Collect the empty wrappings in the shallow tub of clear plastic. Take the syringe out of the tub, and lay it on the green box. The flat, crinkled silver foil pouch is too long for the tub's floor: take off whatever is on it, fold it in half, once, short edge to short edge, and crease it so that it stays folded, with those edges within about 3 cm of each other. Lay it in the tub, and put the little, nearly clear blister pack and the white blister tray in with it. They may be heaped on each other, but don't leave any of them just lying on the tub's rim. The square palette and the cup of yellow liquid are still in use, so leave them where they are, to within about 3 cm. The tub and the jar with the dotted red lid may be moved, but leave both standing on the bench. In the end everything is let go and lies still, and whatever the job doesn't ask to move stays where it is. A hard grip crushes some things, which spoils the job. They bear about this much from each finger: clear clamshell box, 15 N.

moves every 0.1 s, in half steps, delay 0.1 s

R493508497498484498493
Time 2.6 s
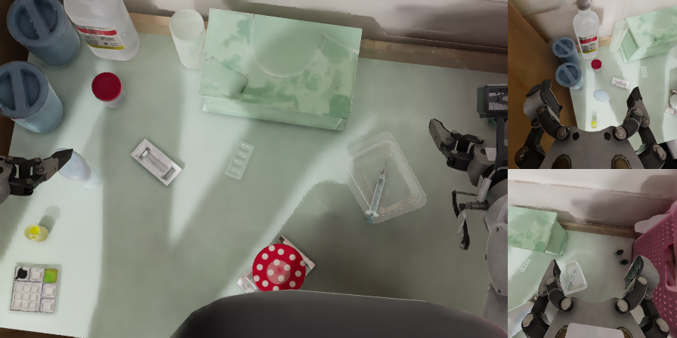C580 R581709307496558582600502504121e577703184 L429703301530558576593502462121e426691180

R488514492493468497493
R496518491493466493488
R499516492495466493492
R495520493493464495488
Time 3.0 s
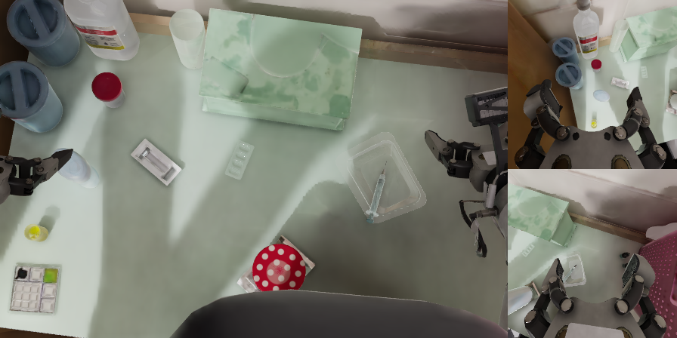C580 R577712306479561577597501526110e584702185 L429703301530558576593502462121e426691180

R497518493493464495492
R497518493493464493488
R497518493493464493492
R495518493493464493488
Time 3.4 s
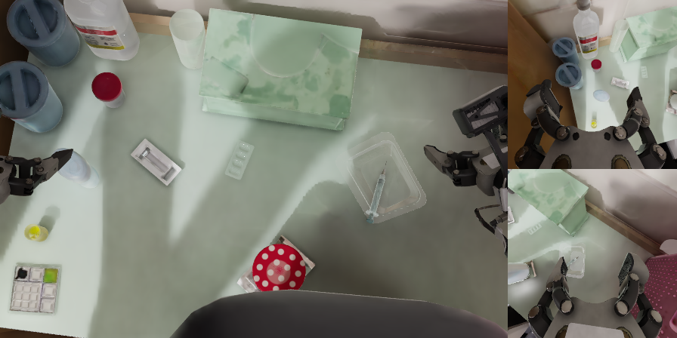C580 R575716304461565565586500551096e593699189 L429703301530558576593502462121e426691180

R495518495493464493492e566468526
R495518495493464495488e573462529
R499520492493464493492
R497518493494464491488
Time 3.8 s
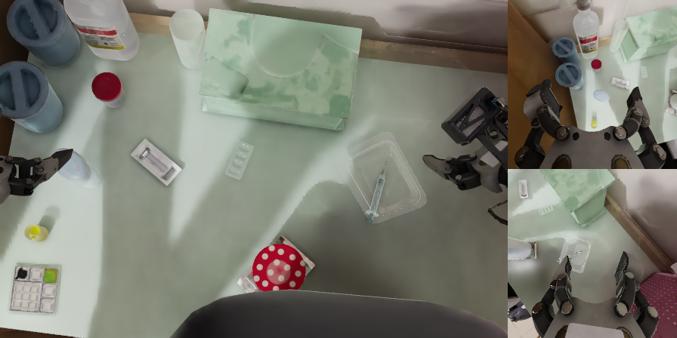C580 R572719302447569549569501573082e605693194 L429703301530558576593502462121e426691180

R495516493497464493492e556456536
R493516493497464493488e556452538
R500522490496462489492
R495518493498464490488
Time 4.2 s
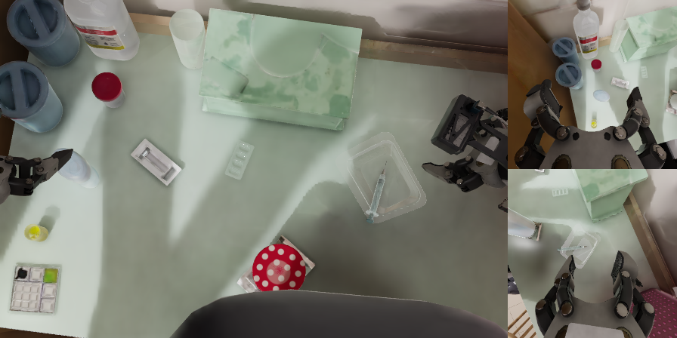C580 R569723300439573531546501589068e615685202 L429703301530558576593502462121e426691180

R493516495498464490492e575402551
R497518493500462490488e587364565
R514524489499462484492e572346578
R518524488499462484488e541350588
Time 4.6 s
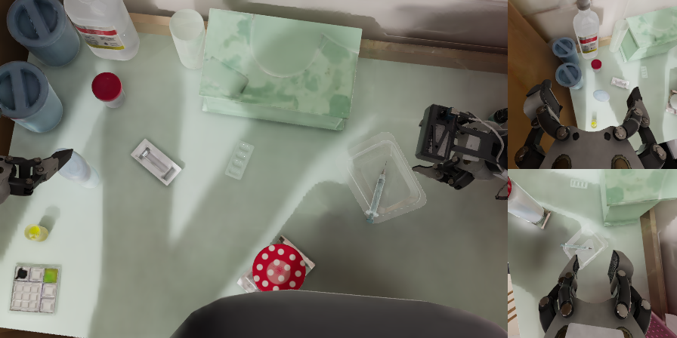C580 R564726299435575515522499598054e624669213 L429703301530558576593502462121e426691180

R514520489499458484492e514354597
R515520491499456484489e491362603
R515520493499452482492e471376605
R515518493501450482488e456396600
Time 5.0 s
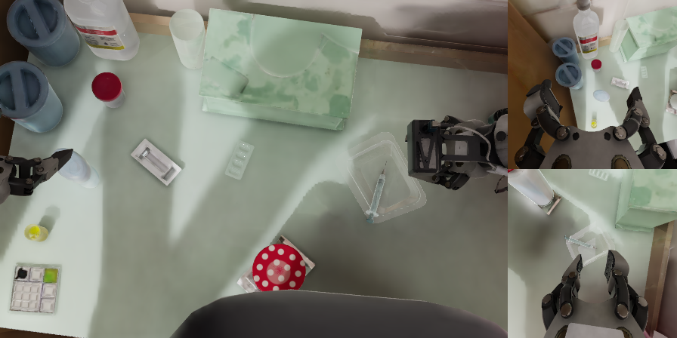C580 R562730296437578499498499600041e627649227 L429703301530558576593502462121e426691180

R511516496501452484492e448426583
R502514500503460485493
R491516496502462489500
R486516492503462493500
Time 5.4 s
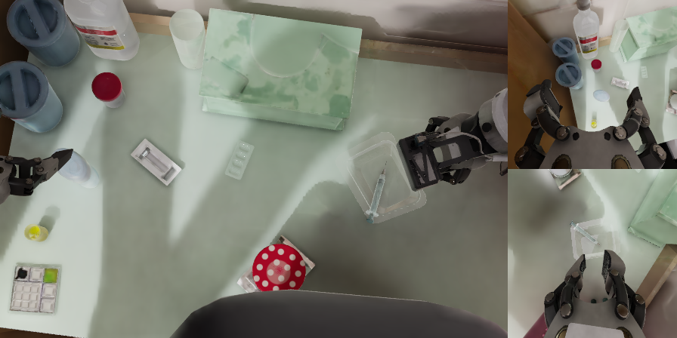C580 R563734294448584482467500594030e619637242 L429703301530558576593502462121e426691180

R486518492505462493500
R484518493505462495500e451474542
R486518492505462495500e445470543
R495516493506460491500
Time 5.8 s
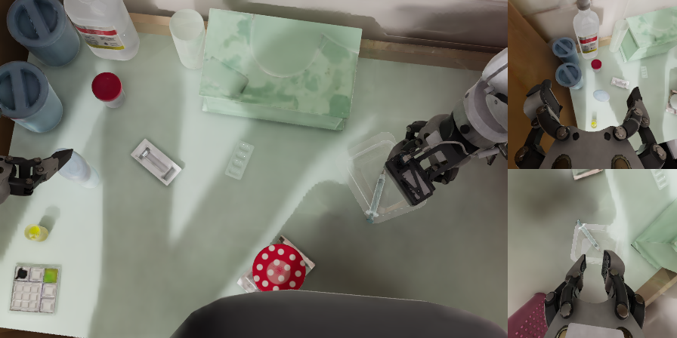C580 R560737292457586472442498582029e610635250 L429703301530558576593502462121e426691180

R490516492507462493500
R488518492505462493500
R488518492505462493500e448488528
R491510496503478495500e463486519
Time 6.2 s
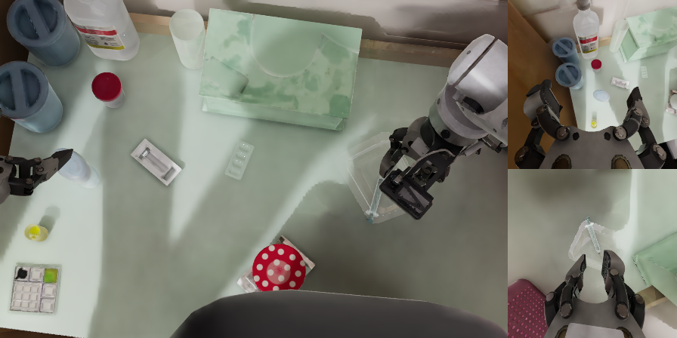C580 R558741291470589466422498563029e602633255 L429703301530558576593502462121e426691180

R495508495503480495500
R495510495503476495500
R491510494501476496500
R491510496504478497500
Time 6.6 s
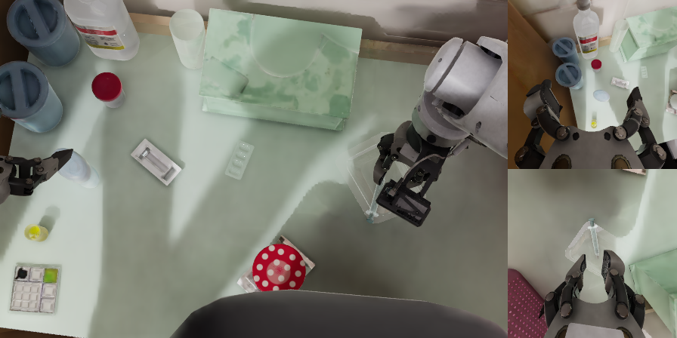C580 R556743289479591464413499549029e596631258 L429703301530558576593502462121e426691180

R493512493504476497500
R492512489503476495500
R493508493501484496500
R495504497500494498500
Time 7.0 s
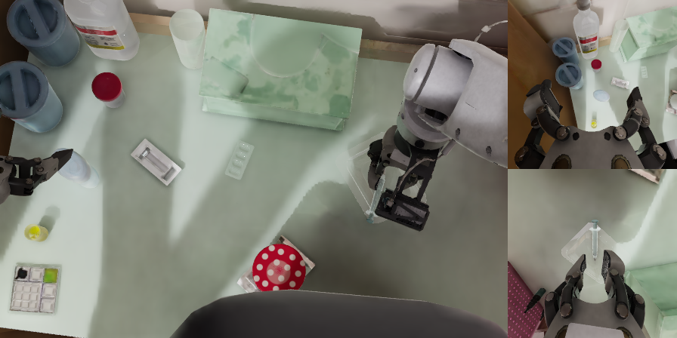C580 R555745289487592464406500535029e592631260 L429703301530558576593502462121e426691180

hold
hold
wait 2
R500522500
R498544502500502500500
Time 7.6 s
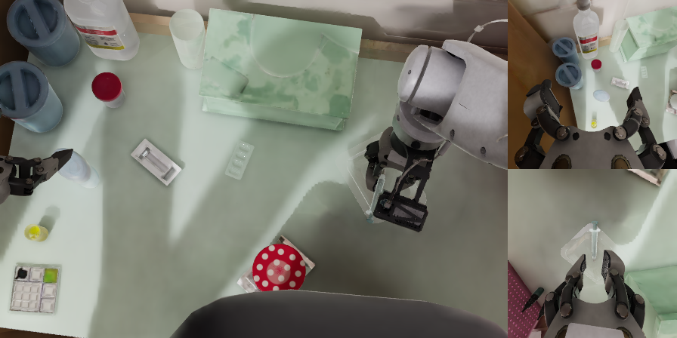C580 R555746289488592463406501534029e590632261 L429703301530558576593502462121e426691180

R500548498
R500542498
R498532500
R498524498
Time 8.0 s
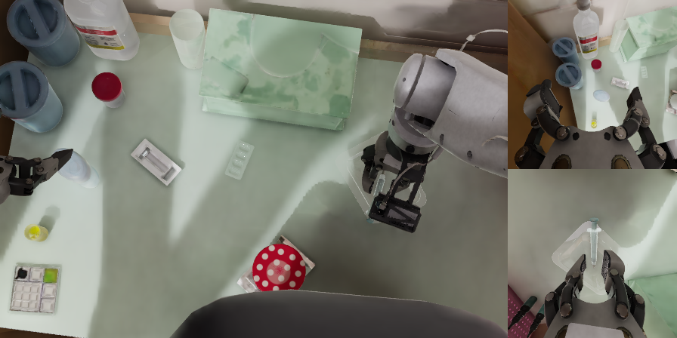C580 R555754289487592464406501534029e588638261 L429703301530558576593502462121e426691180

R500512498500502500471
R500504500500502500471
R500500502500500500484
R500500500500500500492
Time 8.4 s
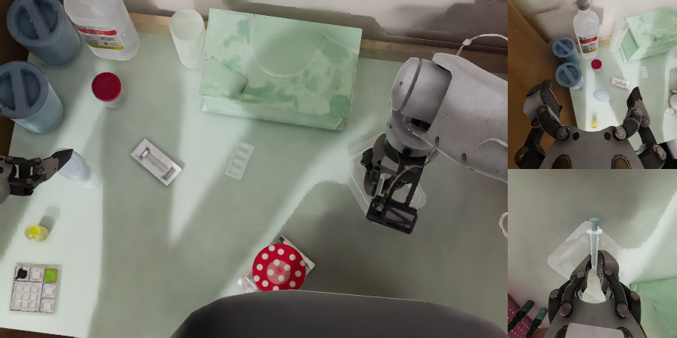C580 R555756289487592464406501535009e587640261 L429703301530558576593502462121e426691180

R500500500500500500492
R500500500500500500492
R500488500
R500476498
R500458502
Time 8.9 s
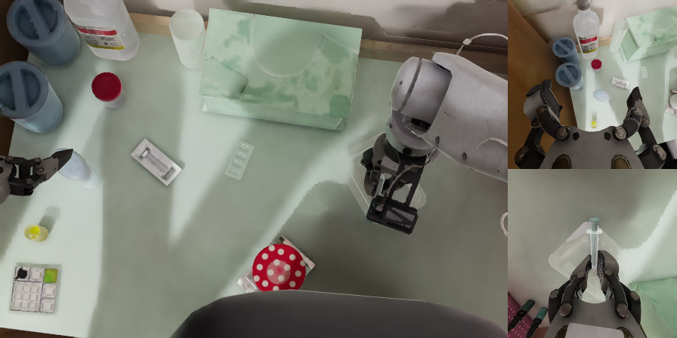C580 R555755289487592463406501535009e588639261 L429703301530558576593502462121e426691180

R501446504
R501462506
R501484504
hold
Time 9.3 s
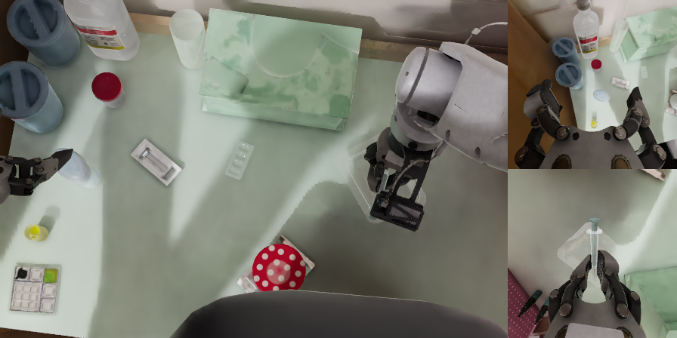C580 R555748289487592464406501535009e590633261 L429703301530558576593502462121e426691180

hold
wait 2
R479458508507510503492
R458418514515518503492
R446400526519520505492
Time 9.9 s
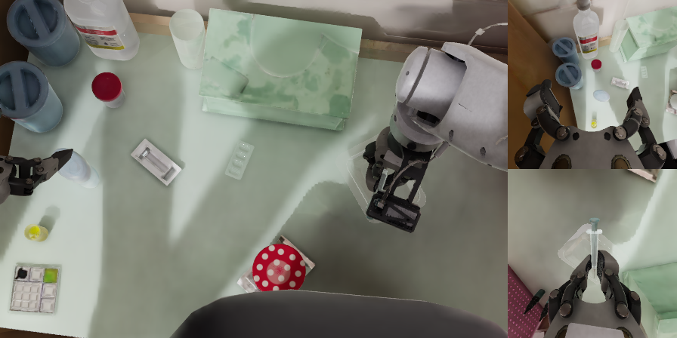C580 R552743289485593467408500540009e592630260 L429703301530558576593502462121e426691180

R445404531519520505492
R446430537517516503492
R447454541514514501492e474464505
R452468537513512502492e463464509
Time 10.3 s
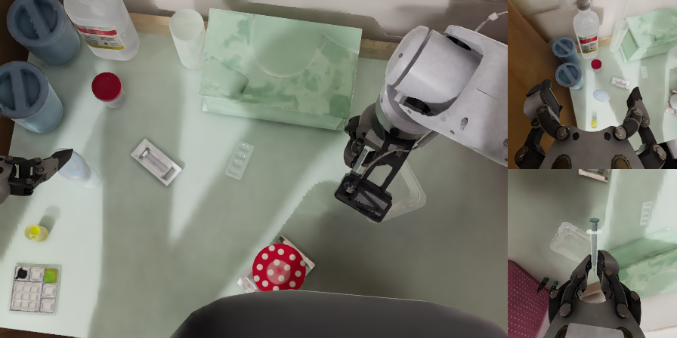C580 R541727296479596481415492552009e596620257 L429703301530558576593502462121e426691180

R456476545514510497492
R452484550512510498492
R445488553512510500492
R465496533508506500492e455486510
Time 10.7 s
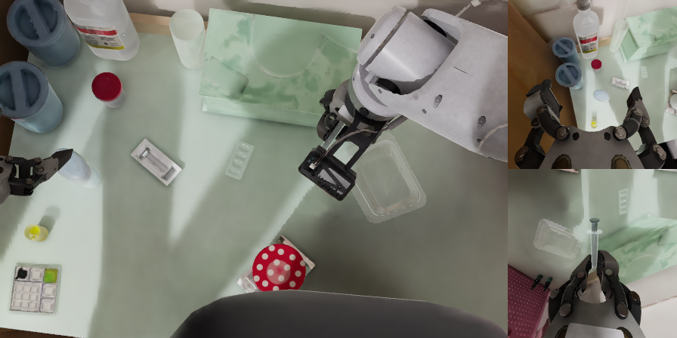C580 R532722306479597492420487559009e589617259 L429703301530558576593502462121e426691180

R465496533508508500492e449482510
R464492549511510496492
R449488556514510497492
R464494533508506499492
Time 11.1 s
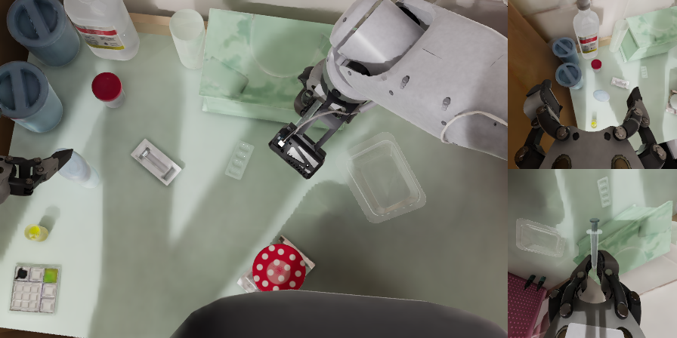C580 R524720314478598500424483563009e580616261 L429703301530558576593502462121e426691180

R464498533506506499492
R458496549510510498492e440504507
R447494555512512500492e430506505
R468496536509506496492
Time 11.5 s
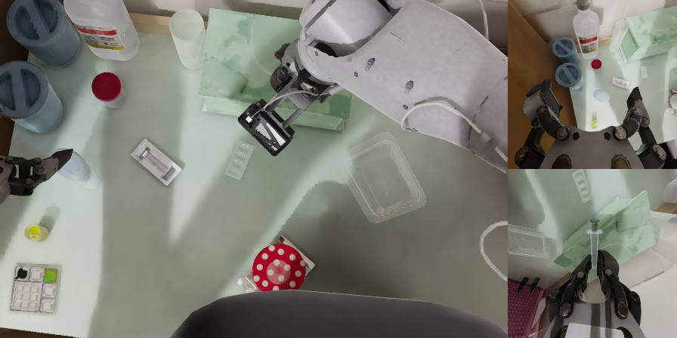C580 R516719323479597507429480568009e572618263 L429703301530558576593502462121e426691180

R467500539510506498492
R458504549510508498492
R454504549510508498492
R458526536506506499492
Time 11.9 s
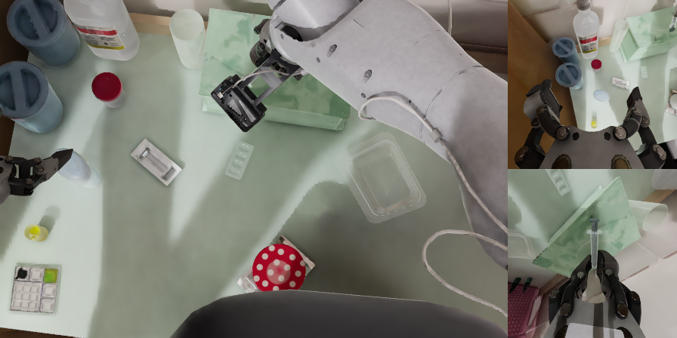C580 R509718332481597515433476570009e562622263 L429703301530558576593502462121e426691180

R468542524
R479538510
R491528504
R496524501
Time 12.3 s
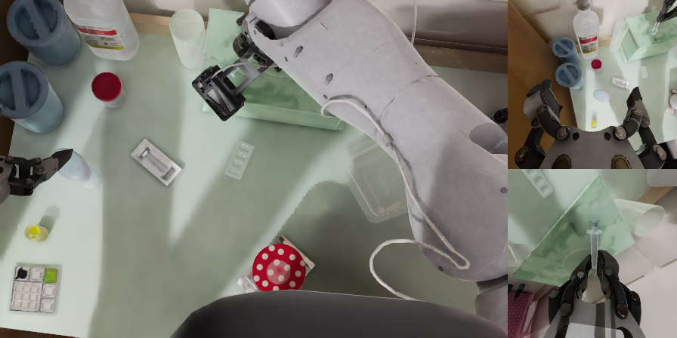C580 R504724337481597517434475571009e554631263 L429703301530558576593502462121e426691180

R498520500
R498514498
R498508500502500500514
R498504500502500500512
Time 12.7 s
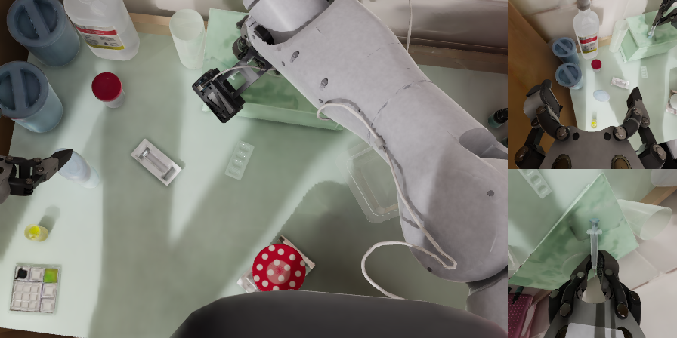C580 R504727337482597517434475571010e553634263 L429703301530558576593502462121e426691180

R498502498500500500509
hold
hold
hold
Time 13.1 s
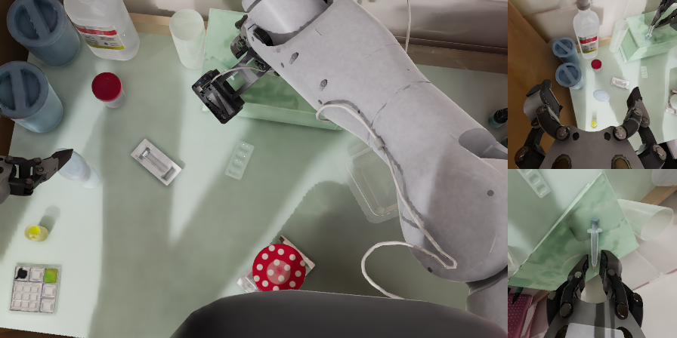C580 R504728337482597518434475571020e553633263 L429703301530558576593502462121e426691180

R500490500
R500480500
R500466500
R502456502
R502470502
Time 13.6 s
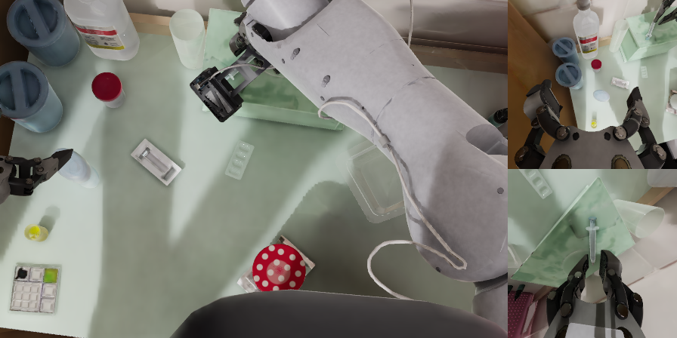C580 R503723336482597517434475571020e554631263 L429703301530558576593502462121e426691180

R503488504
hold
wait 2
R496502470498494498507
R491502441495488495507
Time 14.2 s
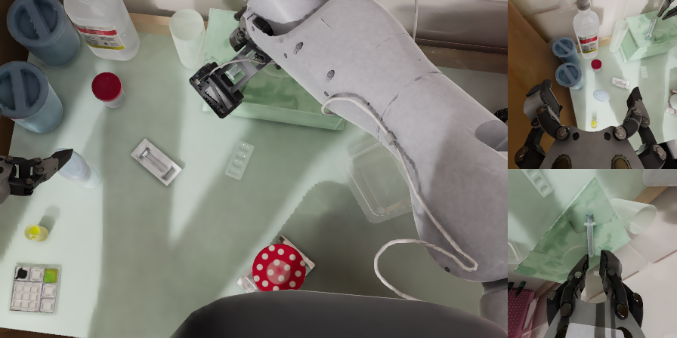C580 R504721336482597518434475571021e555627263 L429703301530558576593502462121e426691180

R489500431493486493500
R489500433495486495507
R491500432495486495506
R491500432495488493500
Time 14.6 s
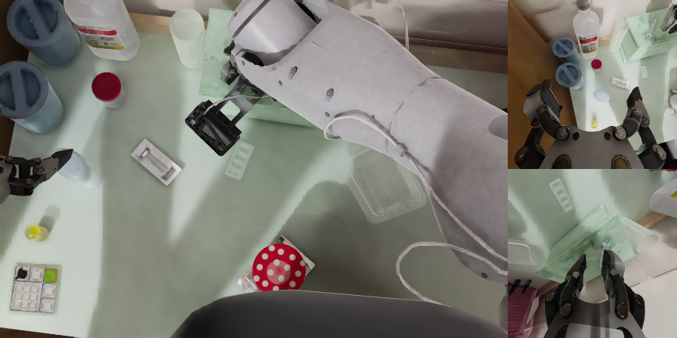C580 R501722322484598512427480565030e558621263 L429703301530558576593502462121e426691180

R490502435497488493508
R487506431495486495507
R490506437495486495500
R493528450495486493505
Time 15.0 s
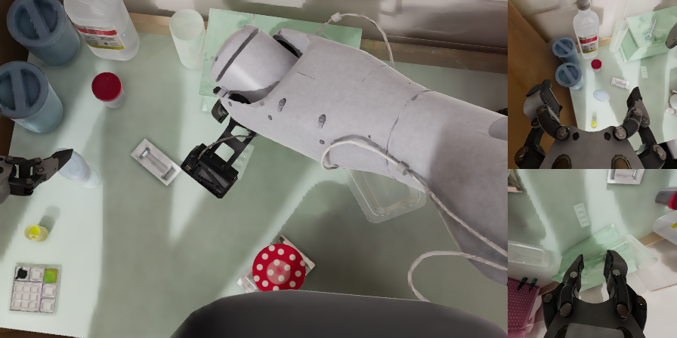C580 R499723309488599507420486559038e558617262 L429703301530558576593502462121e426691180

R490550457494484491505
R492546467495488493500
R494550481495488495500
R499562494497488494500
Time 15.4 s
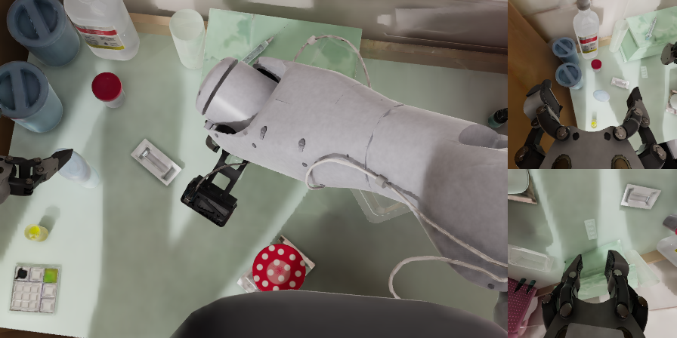C580 R498731301492600503414492551042e555620262 L429703301530558576593502462121e426691180

R499568492497490493500
R497542493497492496500
R498534498497494496500
R501534504499494496500
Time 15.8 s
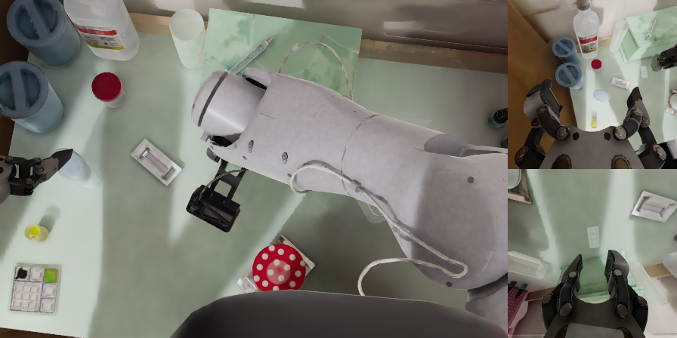C580 R498741300496600500411496545042e550628262 L429703301530558576593502462121e426691180

R498534500499494496500
R498528500
R498522502500496498500
R500518502
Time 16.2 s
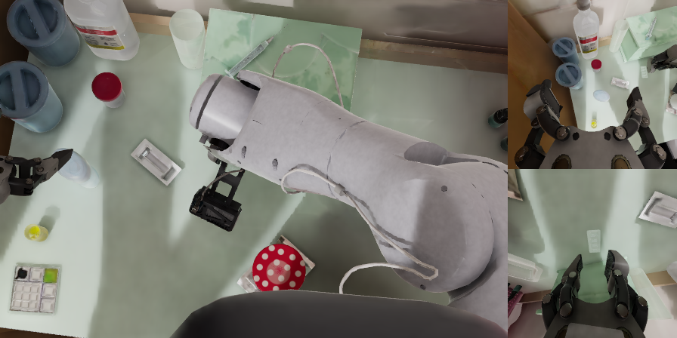C580 R498747301498600499409498542042e548633262 L429703301530558576593502462121e426691180

R498516500498496498500e498524498
R498516500
R496516501498500500500
R500514502500498498500
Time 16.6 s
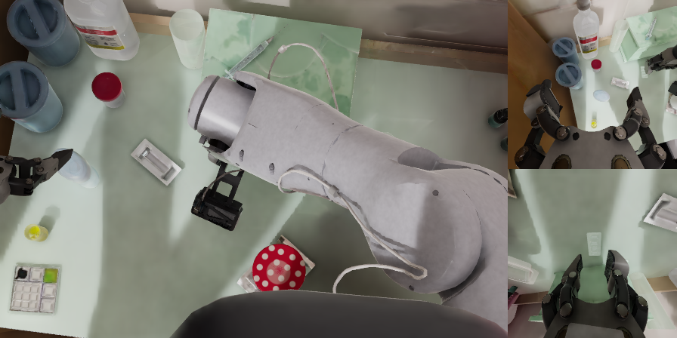C580 R498750301499600498408500540042e547637261 L429703301530558576593502462121e426691180

R500508500
hold
hold
hold
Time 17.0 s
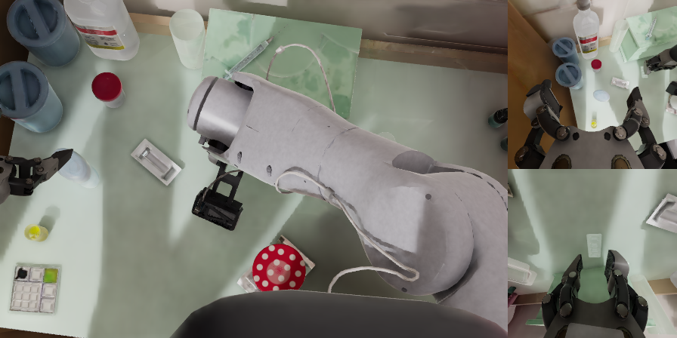C580 R498751301500600498408501539042e546639261 L429703301530558576593502462121e426691180

R500506500
R500512502
R500514502
R498514502
R498516502500498500500
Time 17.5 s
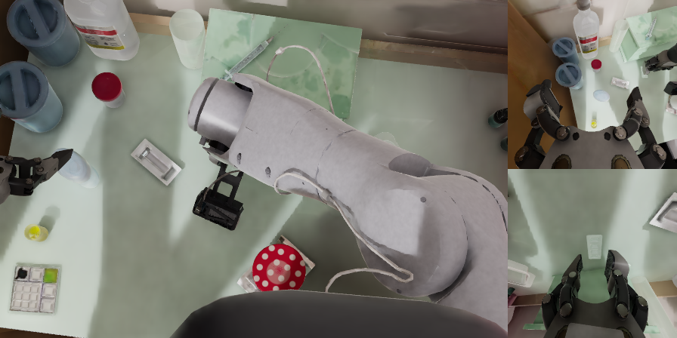C580 R498753301500600498408501539042e545641260 L429703301530558576593502462121e426691180

R498516502
R500516502
R500514502
R500514502500498500500
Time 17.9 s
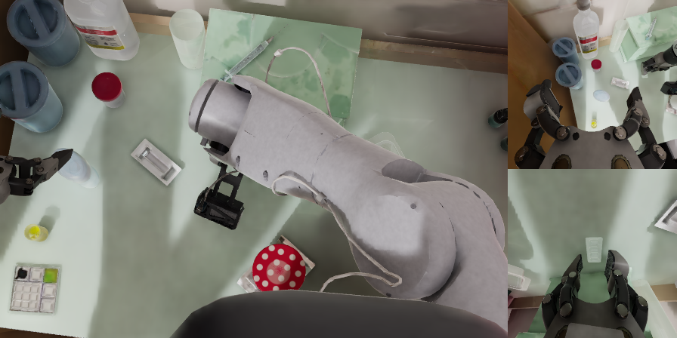C580 R498756302500600498408501539042e544644260 L429703301530558576593502462121e426691180

R498510500
R498508500e506514499
R498506500e508512500
R498508498
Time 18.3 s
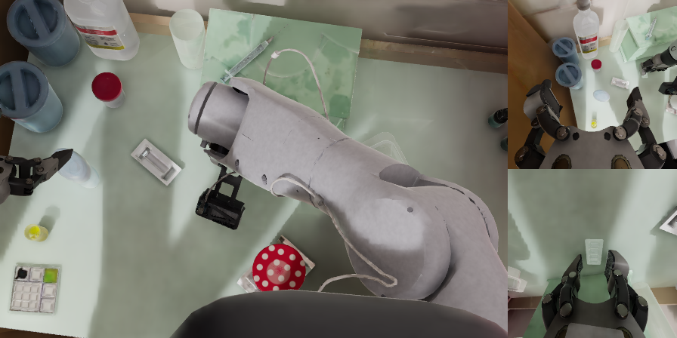C580 R498758302501600499407501537042e544646259 L429703301530558576593502462121e426691180

R502508500
R502506500
R500506500
R500506502
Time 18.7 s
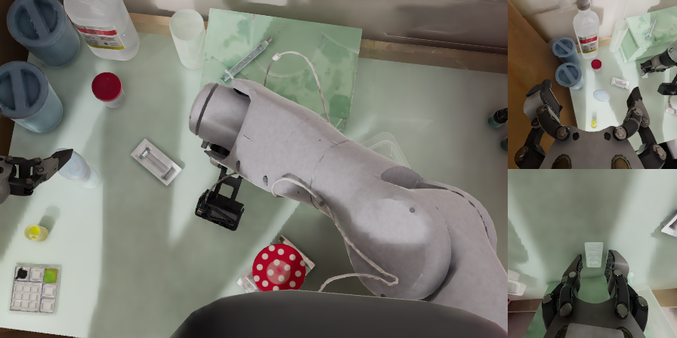C580 R498759302500600498407501538042e544648259 L429703301530558576593502462121e426691180

R500506500
R500500500
hold
hold
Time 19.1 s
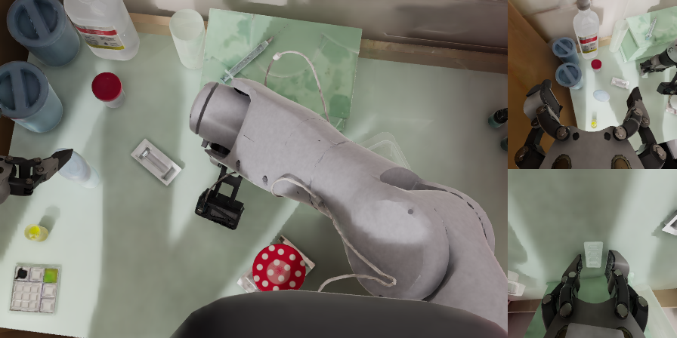C580 R498760302500600498407501538043e544648258 L429703301530558576593502462121e426691180

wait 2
R500498500
R500498500500500500477
R500498502500500500477
R500500502500502500486
R500500502500500500494
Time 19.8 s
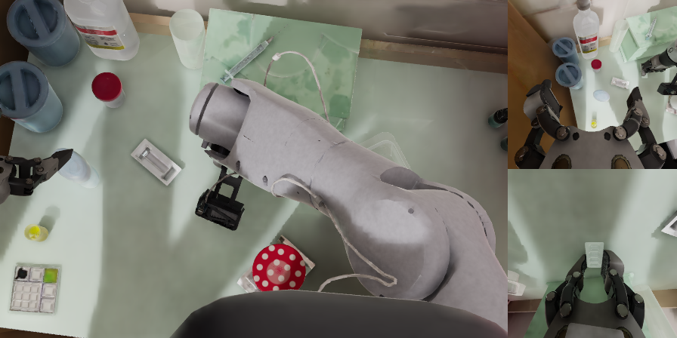C580 R498760302500600498407501538027e544648259 L429703301530558576593502462121e426691180

R500500500500500500494
R500500500500500500494
R500488500500500500504
R500476500
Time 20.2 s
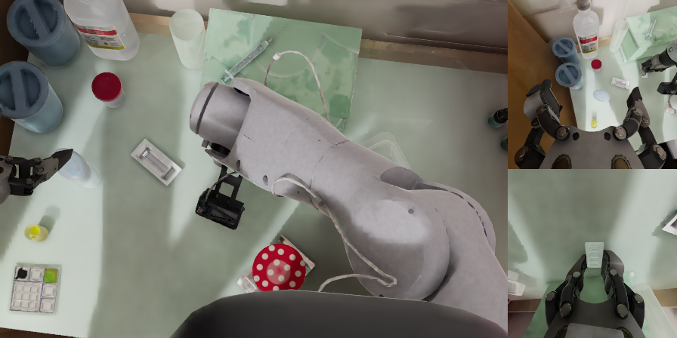C580 R498759302500600498407501538027e544647259 L429703301530558576593502462121e426691180

R500456502
R500446502
R501464504
R501486504
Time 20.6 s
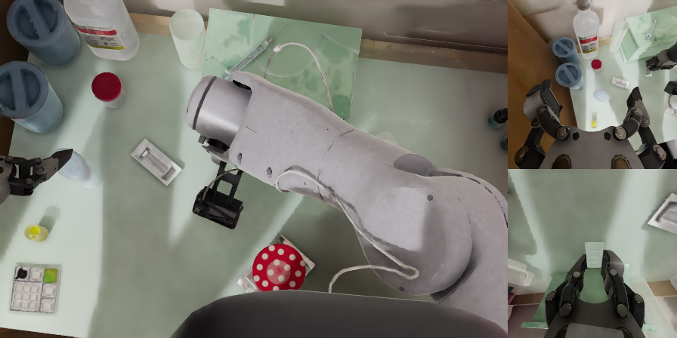C580 R498752302500600498407501538027e546641261 L429703301530558576593502462121e426691180

hold
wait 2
R529470491500484500500
R558442481500468500500
R577442488500466500500
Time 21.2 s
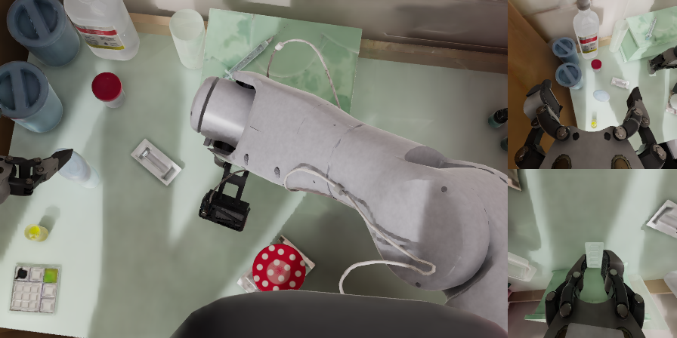C580 R500748300500600498405500530027e549635262 L429703301530558576593502462121e426691180

R578460492502468500500
R566476492502476498500
R563486490500478498500
R570494491500474500500
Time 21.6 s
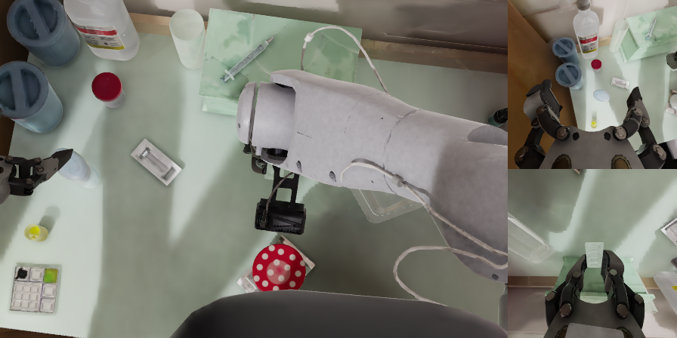C580 R514741298500600499400500509027e559621263 L429703301530558576593502462121e426691180

R574498492500476498500e549480499
R574500492500476498500e549484499
R571502489498476500500
R573502490498478498500
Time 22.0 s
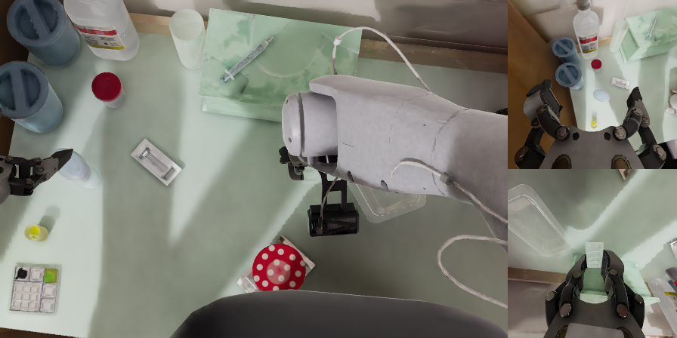C580 R527740296500600499401500489027e568617263 L429703301530558576593502462121e426691180

R572506493500476498500
R574514494500474500500
R570516493500476500500
R570522495500478498500
